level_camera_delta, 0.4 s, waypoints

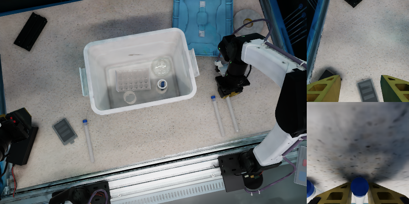R 290 748 142, 10 90 -43, 97 0 23, 14. L -376 530 44, -21 75 63, 94 -1 33, 42. Camera 761, 0 99 15, 100 0 0

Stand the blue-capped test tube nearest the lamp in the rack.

R500481499500500501494 L500500500500500500501
